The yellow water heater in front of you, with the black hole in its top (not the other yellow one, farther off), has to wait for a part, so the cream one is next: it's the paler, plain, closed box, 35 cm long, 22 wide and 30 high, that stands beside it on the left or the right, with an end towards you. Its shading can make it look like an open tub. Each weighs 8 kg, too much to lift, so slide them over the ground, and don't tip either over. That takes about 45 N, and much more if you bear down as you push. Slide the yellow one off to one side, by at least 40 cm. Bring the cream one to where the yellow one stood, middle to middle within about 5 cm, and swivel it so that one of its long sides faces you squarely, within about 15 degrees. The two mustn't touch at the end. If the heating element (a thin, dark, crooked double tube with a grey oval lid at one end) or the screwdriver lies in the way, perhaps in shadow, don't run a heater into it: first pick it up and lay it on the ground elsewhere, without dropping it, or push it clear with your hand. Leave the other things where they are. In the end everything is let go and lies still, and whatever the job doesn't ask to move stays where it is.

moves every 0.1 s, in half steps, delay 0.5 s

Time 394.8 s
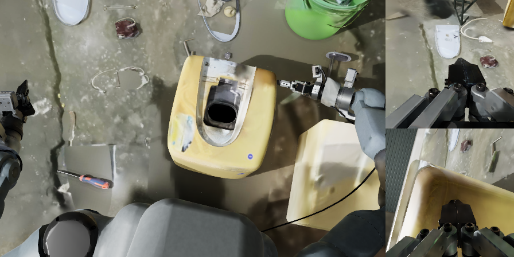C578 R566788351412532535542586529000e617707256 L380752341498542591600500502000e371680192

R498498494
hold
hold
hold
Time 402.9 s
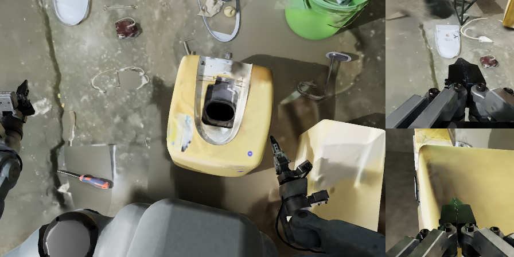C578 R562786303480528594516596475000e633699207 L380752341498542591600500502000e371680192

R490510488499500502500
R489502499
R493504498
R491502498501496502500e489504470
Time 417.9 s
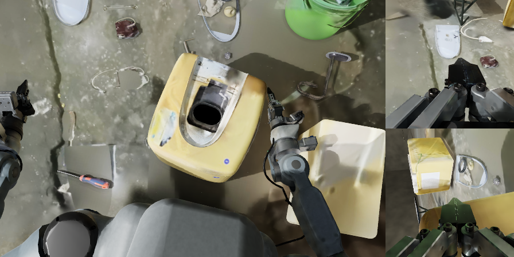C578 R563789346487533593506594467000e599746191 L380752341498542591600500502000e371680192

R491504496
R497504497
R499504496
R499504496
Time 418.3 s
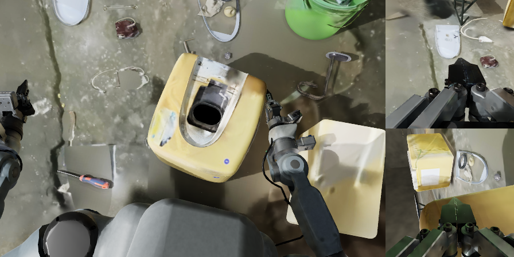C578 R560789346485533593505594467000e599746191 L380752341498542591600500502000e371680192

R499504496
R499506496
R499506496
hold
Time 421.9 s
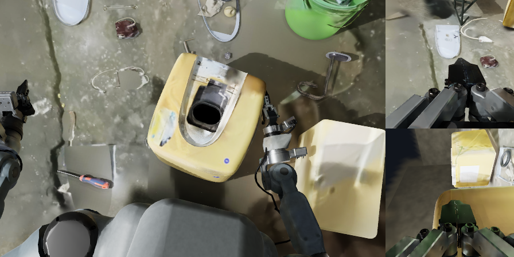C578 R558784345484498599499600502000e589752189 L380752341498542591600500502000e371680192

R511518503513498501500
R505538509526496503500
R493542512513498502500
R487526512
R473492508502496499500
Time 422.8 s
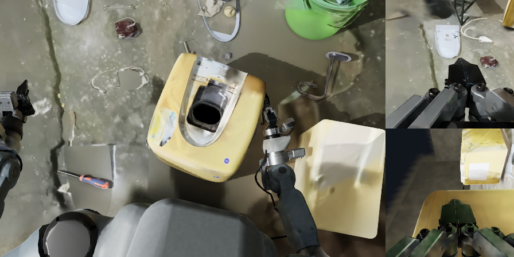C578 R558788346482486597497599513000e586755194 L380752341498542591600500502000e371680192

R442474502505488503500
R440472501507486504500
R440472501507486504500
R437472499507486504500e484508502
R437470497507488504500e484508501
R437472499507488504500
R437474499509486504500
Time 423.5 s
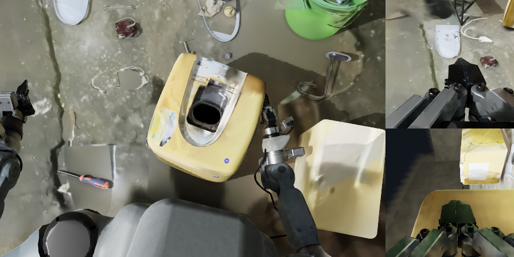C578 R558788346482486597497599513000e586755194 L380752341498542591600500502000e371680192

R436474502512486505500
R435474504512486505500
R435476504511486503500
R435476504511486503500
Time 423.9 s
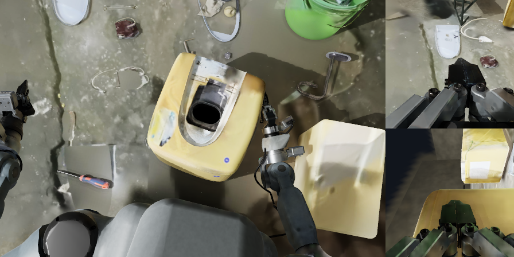C578 R557788347481486597497599514000e585755195 L380752341498542591600500502000e371680192

R435476504512486505500
R433478505512484505500
R433478505511484503500
R433480505511486503500
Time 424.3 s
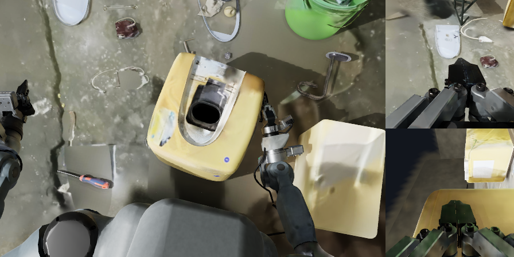C578 R557787347480482596496598517000e584756197 L380752341498542591600500502000e371680192

R433480505511486503500
R433482505512486505500
R500500500500500500500
R500500500500500500500
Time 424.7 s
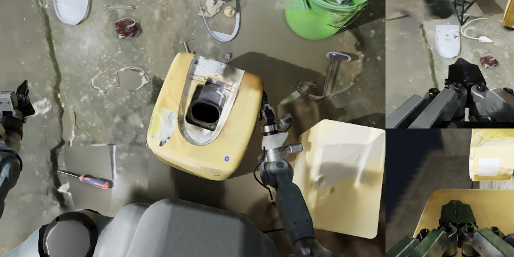C578 R556787348479478595495597522000e583757200 L380752341498542591600500502000e371680192

R497494490
R498498492
R499500496
hold
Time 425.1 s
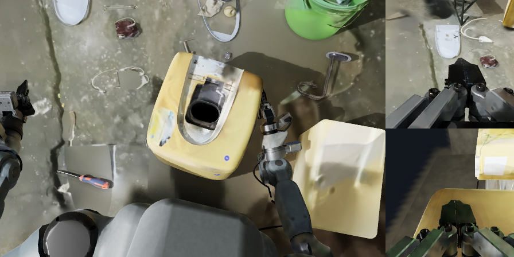C578 R556786349478473594494596526000e582758202 L380752341498542591600500502000e371680192

hold
Re473510491
Re445518482
Re430520483
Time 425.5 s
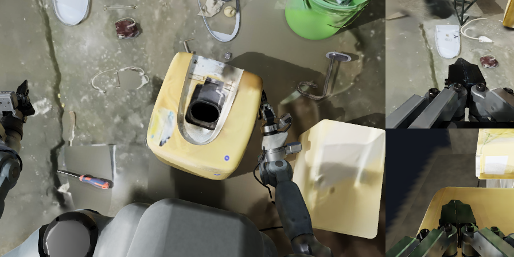C578 R555786348478473594493596526000e581758202 L380752341498542591600500502000e371680192

Re428518487
Re427516492
hold
hold
hold
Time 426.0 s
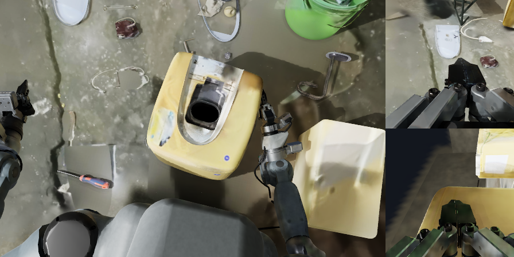C578 R555786348477473593494596527000e575759200 L380752341498542591600500502000e371680192

hold
R500510508502502501500
R503520518507504502500
R482512518506498500500
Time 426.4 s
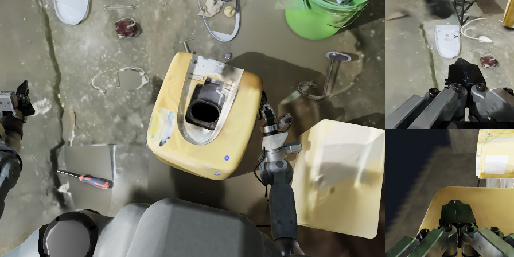C578 R555786348477473593493596527000e564762199 L380752341498542591600500502000e371680192

R460498512502492499500e520498519
R456492504502492499500e526496509
R449490504502488499500
R447488505502488501500
R445488503502488501500
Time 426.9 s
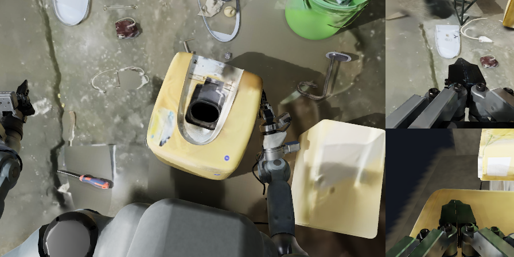C578 R556787349479470593493595530000e564763202 L380752341498542591600500502000e371680192

R443486504502488501500
R441486504502488501500e515498510
R439486505502488501500e520496513
R435486504504486501500
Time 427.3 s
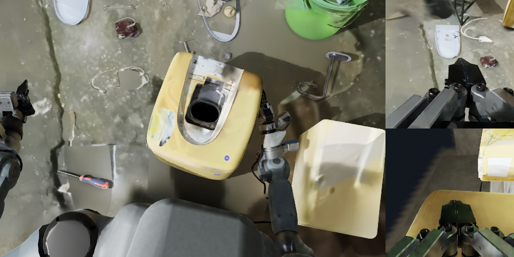C578 R556788350479469593494595530000e568762204 L380752341498542591600500502000e371680192

R500500500500500500500
R500500500500500500500
R501500498
hold
hold
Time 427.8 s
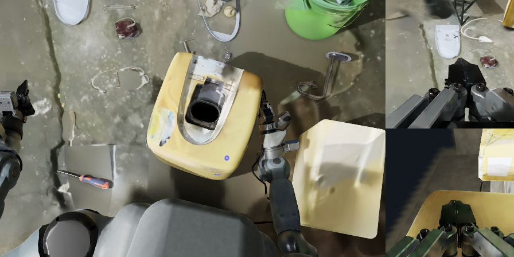C578 R556788350478469593493595530000e570761204 L380752341498542591600500502000e371680192

hold
hold
hold
hold
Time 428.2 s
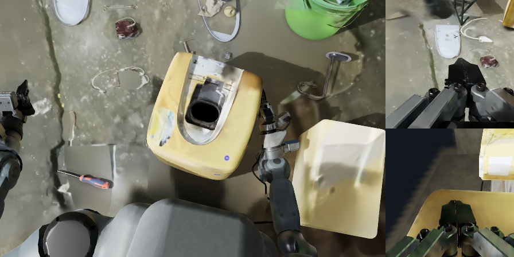C578 R556787350478469592493595530000e570761204 L380752341498542591600500502000e371680192

hold
R482494501507492502500
R465488502511486503500
R459490503511486501500
R455490503509486502500
R451488504507488502500
R449488502504490501500e506498515
R447488503502490501500e509498510
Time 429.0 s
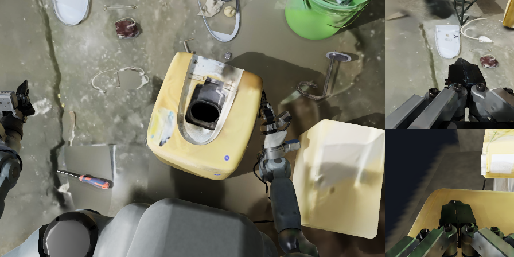C578 R555787349476466591491594533000e571761206 L380752341498542591600500502000e371680192

R444486501502488501500
R442486502502488501500
R440486503502488501500
R440486503504486501500
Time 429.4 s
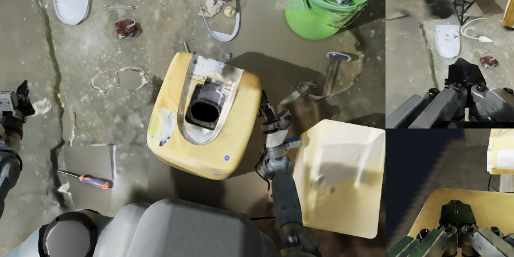C578 R555787349474462589490593537000e572761210 L380752341498542591600500502000e371680192

R440486503505486503500
R441486504505486503500
R439486505504486501500e503498524
R436486508504486501500e504498528
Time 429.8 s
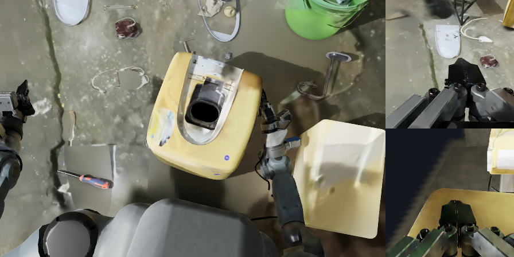C578 R555787350474462589490593536000e574761211 L380752341498542591600500502000e371680192

R435486506506484500500
R439488505507484502500
R437488506507484502500
R434488511507484502500
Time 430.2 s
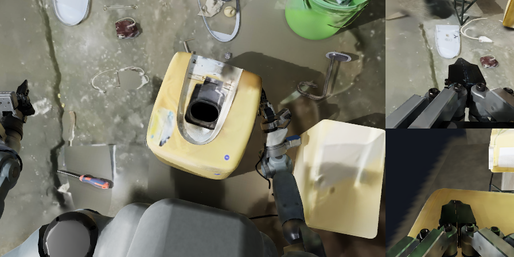C578 R555787350472461588489592537000e574760213 L380752341498542591600500502000e371680192

R433488513505484503500
R431488514502484501500
R431488512502482501500
R500500500500500500500
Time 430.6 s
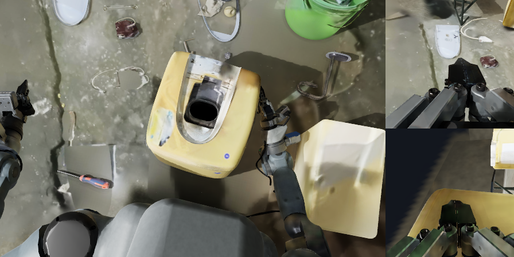C578 R553787352470459586487591539000e576760218 L380752341498542591600500502000e371680192

R500500500500500500500
R499498490
R500500492
R498500494
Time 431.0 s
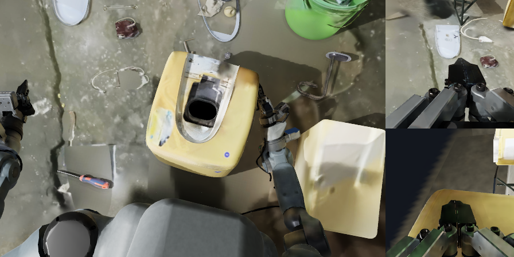C578 R552786354467458584485591540000e576759222 L380752341498542591600500502000e371680192

R497502497
hold
hold
R501510502498506501500
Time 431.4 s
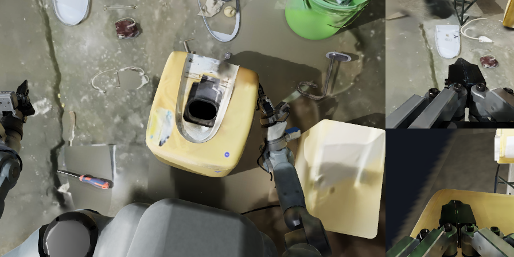C578 R552786353466457584485590540000e576759222 L380752341498542591600500502000e371680192

R503516503499512502500
R480508504499504502500
R459496503501494502500
R455492503502492499500
R449490502502490501500
R444490501502490501500
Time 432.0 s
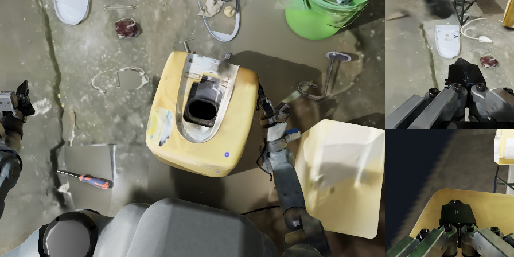C578 R552787353468457585486590540000e576759222 L380752341498542591600500502000e371680192

R442488502502490501500
R440488501502488501500e501498510
R438488501502488501500e501498512
R436488502502486499500
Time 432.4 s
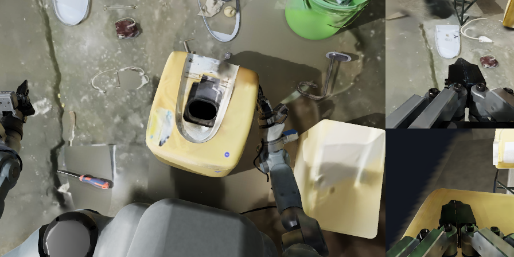C578 R552788354470457585486590541000e574760222 L380752341498542591600500502000e371680192

R437486497502488501500
R437486497502488501500
R435486500504486501500
R435486500504486501500
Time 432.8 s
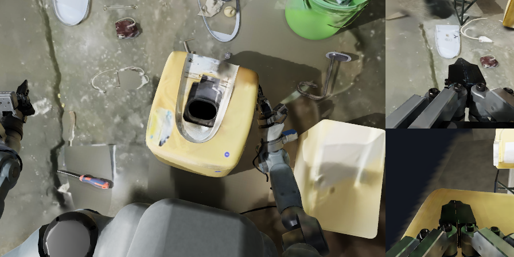C578 R552788354470457585486590541000e575760222 L380752341498542591600500502000e371680192

R434486502502486501500
R431486505502486501500
R429486506502484501500
R429486508502484501500e495498524
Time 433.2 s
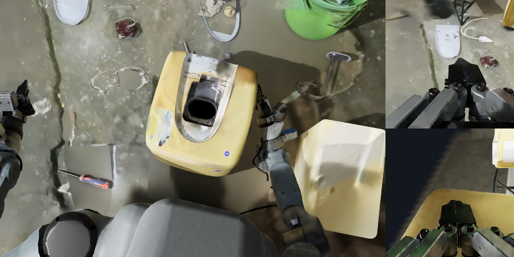C578 R551788355470458585486591540000e575759223 L380752341498542591600500502000e371680192

R429486506504484501500e495496524
R428486504504484501500
R432488503502484501500
R429486506502484501500
